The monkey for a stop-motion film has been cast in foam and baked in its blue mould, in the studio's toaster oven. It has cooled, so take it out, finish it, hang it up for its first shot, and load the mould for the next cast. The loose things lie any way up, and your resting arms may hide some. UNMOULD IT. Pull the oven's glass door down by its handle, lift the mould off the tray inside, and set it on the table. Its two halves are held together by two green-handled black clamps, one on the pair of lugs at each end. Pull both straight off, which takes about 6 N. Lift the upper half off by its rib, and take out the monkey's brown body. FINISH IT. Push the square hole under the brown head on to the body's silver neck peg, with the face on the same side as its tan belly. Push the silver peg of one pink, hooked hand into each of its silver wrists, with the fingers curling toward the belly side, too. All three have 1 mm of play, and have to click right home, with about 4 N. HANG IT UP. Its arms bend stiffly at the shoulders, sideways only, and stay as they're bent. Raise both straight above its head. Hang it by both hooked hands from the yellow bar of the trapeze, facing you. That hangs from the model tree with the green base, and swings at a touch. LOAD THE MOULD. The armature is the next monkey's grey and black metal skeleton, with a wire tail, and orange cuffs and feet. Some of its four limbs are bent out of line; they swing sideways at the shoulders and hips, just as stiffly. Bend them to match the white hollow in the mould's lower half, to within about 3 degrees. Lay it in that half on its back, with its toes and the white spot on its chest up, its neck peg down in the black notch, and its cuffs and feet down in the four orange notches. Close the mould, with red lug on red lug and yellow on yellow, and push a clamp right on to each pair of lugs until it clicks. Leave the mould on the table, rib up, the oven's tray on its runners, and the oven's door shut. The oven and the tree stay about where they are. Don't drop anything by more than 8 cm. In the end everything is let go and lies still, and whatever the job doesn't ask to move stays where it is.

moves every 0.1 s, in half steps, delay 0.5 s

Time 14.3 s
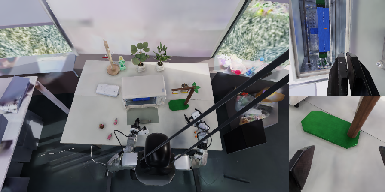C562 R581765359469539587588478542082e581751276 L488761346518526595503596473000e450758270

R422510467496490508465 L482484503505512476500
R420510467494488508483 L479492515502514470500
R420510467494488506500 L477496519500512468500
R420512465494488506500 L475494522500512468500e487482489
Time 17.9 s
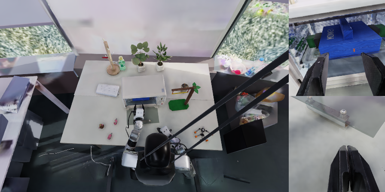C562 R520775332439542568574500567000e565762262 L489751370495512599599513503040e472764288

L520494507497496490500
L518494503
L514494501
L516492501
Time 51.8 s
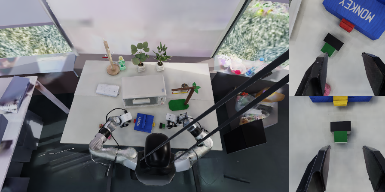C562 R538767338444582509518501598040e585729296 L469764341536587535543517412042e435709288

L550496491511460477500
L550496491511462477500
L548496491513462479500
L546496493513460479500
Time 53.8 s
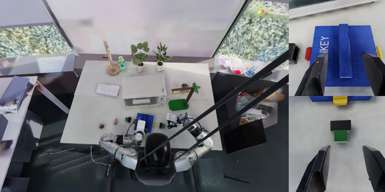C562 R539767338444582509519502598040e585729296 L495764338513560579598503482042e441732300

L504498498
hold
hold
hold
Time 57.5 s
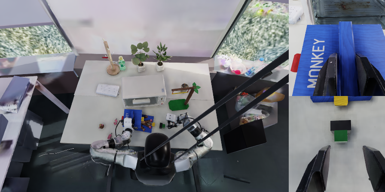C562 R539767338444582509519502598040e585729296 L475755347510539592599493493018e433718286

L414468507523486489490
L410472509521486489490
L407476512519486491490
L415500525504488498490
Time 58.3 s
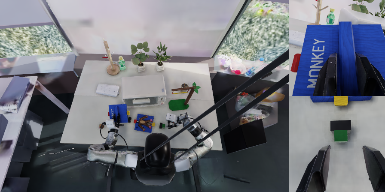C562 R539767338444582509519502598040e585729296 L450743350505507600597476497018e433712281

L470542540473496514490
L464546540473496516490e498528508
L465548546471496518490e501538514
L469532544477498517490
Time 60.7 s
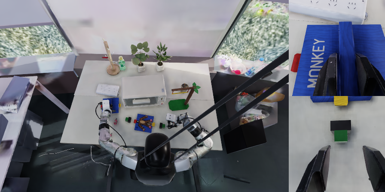C562 R539767338444582509519502598040e585729296 L431773380494560580600500507018e441728302

L494494500
L494494500
L496498500
hold
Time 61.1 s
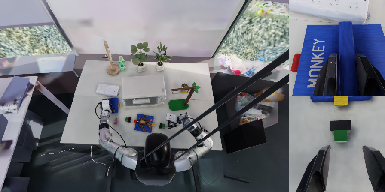C562 R539767338444582509519502598040e585729296 L430773380494560580600501508018e441728302

R470498504500500492500 L496506498
R442496507497500482500 L498516496502502500490
R432500508497500476500 L496522496
R438506506494502472500 L500526496
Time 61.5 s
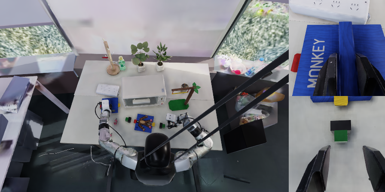C562 R539767338444582509519502598040e584729297 L430772380493559580600501508018e441728302

R438508508494504472500 L500522496
R440506510494504472500 L500520494
R445506513494506470500 L502520496
R441502516496506470500 L502520498
R443502515498506472500 L502518498
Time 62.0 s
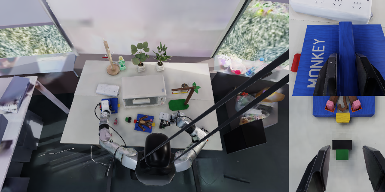C562 R528766339450586507517502599040e577728305 L429774379493558581600501508018e442730302

R445504517498506472500 L500512496498500500519
R441502520498504472500 L500510496498500500520
R443500517498504472500 L502510496498500500515
R473500518501506482505 L503490482
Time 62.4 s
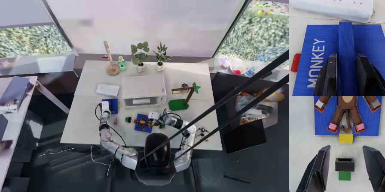C562 R515766340463593503516503599040e561725315 L429776379493558581600501508018e442731302

R501502516501506490500 L506468470
R509500512502504496500 L518448459494498494522
R502498506 L529444456491496490522
R502498506506498496500 L530468468493500488512
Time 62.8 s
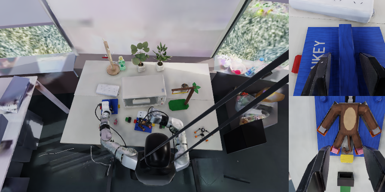C562 R501765341477597501516502599040e543720319 L429776380493557582600501508035e442731302

R500498504506498496500 L536474464489496487500
R500498504e498486500 L535470456485490485500
R500498504e500486500 L535462450483488485500
L535472442481492485500
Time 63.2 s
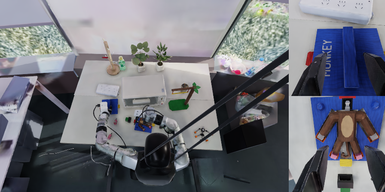C562 R499766343482598500519503598045e536717318 L427770375491558581600504509045e438726297

L528476430479494485500e487506447
L525470442483498487500
L508448461500506492500
L484452463504510500500
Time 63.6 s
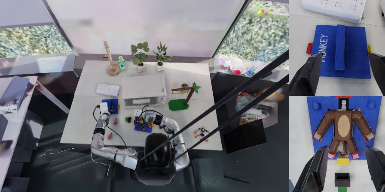C562 R499765343484599503518500598045e535716318 L431761367490563577599499514057e434717289

L480470465502514502500e494526460
L474482467502516504500e494540462
L461508454494514508500
L455522447491512511500
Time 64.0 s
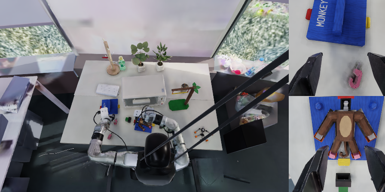C562 R499765343484599502518501598045e535716318 L433763353491576564598495520057e432716281

L470510468496508506500
L474508473496508504500
L476510473496506504500
Re502488500 L474514469494506504500
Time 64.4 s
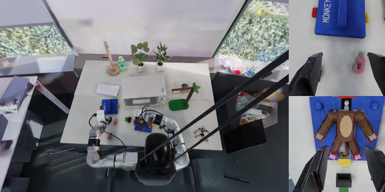C562 R499766343484599502518501598045e535716318 L430761346496577564599495513057e431720274

Re502486500 L478510475
L481508479496502502500
L483508481
L485508481496502502500
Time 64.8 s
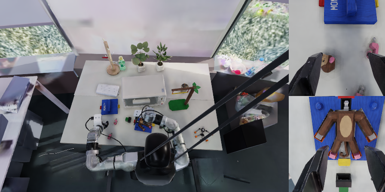C562 R499766343484599502518501598045e535715318 L425763340497579562600499506057e431721270

L485508483
L485508481496502502500
L487508485
L491506486
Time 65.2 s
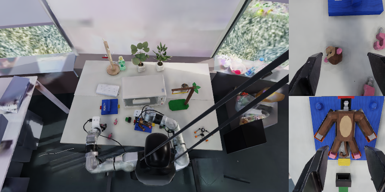C562 R499765343484599502518501598045e535714318 L422765337498580560600500503057e431721268

L493504490
L493504490
L493504490
L495504490
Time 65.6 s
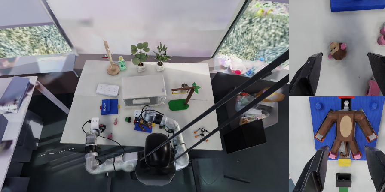C562 R499766343484599502518501598045e535714318 L420766335498581559600501501057e431721267

L498502494
L498500496
L498502496
hold
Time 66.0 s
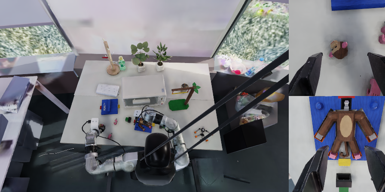C562 R499766343484599502518501598045e535714318 L420766334498581559600502501057e431721266

hold
hold
R496524500 L496528506506500500500
R492548502 L495554510510500499500
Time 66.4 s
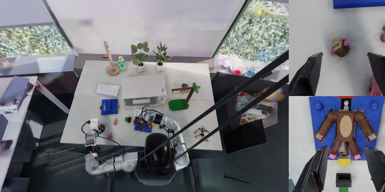C562 R499766343484599502518501598045e535714318 L419766333498581559600502502057e431721266

R488564505500500502500 L495566522508502500500
R488564509 L498564528
R492548506 L497550522
R496536506 L499540512
R498524502 L500530502
R498520500 L500518504
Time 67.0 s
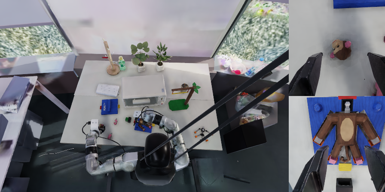C562 R499769343483599502518501598045e535716318 L419770335498579562600501502057e431724266

R500512498 L502508504500502502460
R500510498 L502504502502502500460
R500508496 L504502502502502500460
R502508496 L504500502500502500469
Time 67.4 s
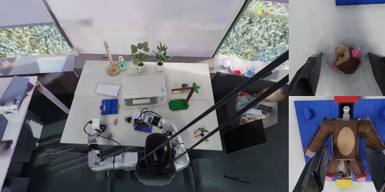C562 R497778344482598503518501598045e532722316 L418779339498578563600501502057e432729271

R500508494 L504500500500500500469
R500508496 L502500500500500500469
R502506496500500500460 L504500502
R502506496500500500460
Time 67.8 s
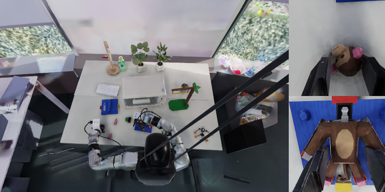C562 R497779345482598503519500598045e532723316 L418781340498578563600501502033e432730271

R502506498500500500470
R504506500500500498470
R502506498500500498470
R502506498
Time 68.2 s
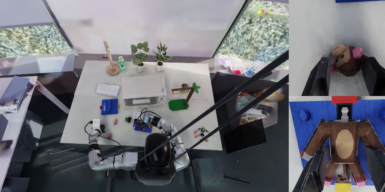C562 R496779344482598503518500598038e532723316 L418781340497578563600502502033e432730271

R502506498
R502506498 L506470500500502500490
R502506498 L512442497502506500490
R502506498 L510446501504504500490
R502492498 L537452510518516501490
R502480498 L560466502524526503490
R506456498 L576470497528534506490
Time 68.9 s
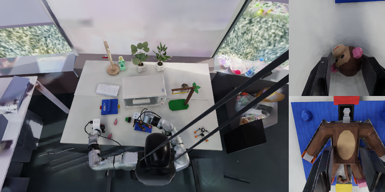C562 R496779344482598503518500598032e532723316 L418780340498578563600501502033e432729271

R506432498500498504490 L580470503533536510490
R522426495501490512490 L572474502531532510490
R535432490501482518490 L566480500527530508490
R537442490503480520490 L552482499522524507490
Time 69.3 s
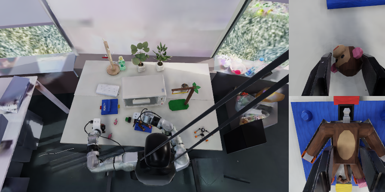C562 R497779344482598503518500598032e532722316 L423775337502577564600500496033e431726268

R537454476501472518490 L556488495520526507490
R544460471499468516490 L562492490520528507490
R541466476501472512490 L554494491516524505490e511520481
R538488466496468504490 L559494488518526505490e511522481
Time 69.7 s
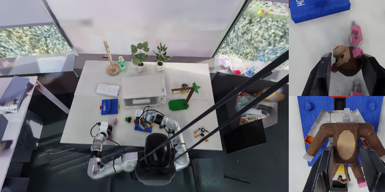C562 R502769346480598505517498598032e539717318 L436772336514567573597505477033e433728260

R545506455492462498490 L569494486520530505490
R536506470494474496490 L554494491516524505490
R534512468494472494490 L557494489518524505490
R542518463491468490490 L567494486520528505490
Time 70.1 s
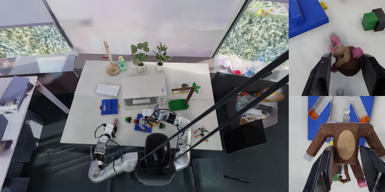C562 R512762344472596504506498600032e555713318 L446770335523558578593511464033e434730257

R558524457491462488490 L585492483524536505490
R559526454491462486490 L589494483526538506490
R534516468494474492490 L589494479526538504490
R511504485496486496490 L589494477524538505490
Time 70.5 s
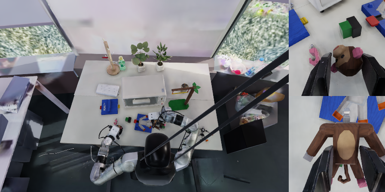C562 R520763339473596495489502599032e565712315 L456770333534551579586517452033e436733254

R498496496 L591494477524538505490
R496494498 L593494476524538505490
R496494500 L593496474524536505490
R496494500 L591496473524536505490
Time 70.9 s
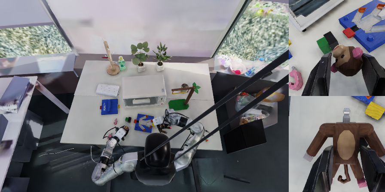C562 R530767332482597485472509595032e570712312 L468769331547542578575527440033e437737254

R496494500 L591496473524538503490
R496494502 L591494473524538503490
R498496502 L585498473520534503490
L574500472516530503490
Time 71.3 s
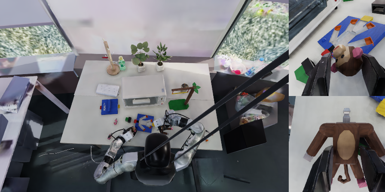C562 R531768330484597483468512594032e571712312 L483768329562533571560539430033e439741256

L563500474514526501490
L541498480508518500490
L535498482506516500490
L533496484506514500490
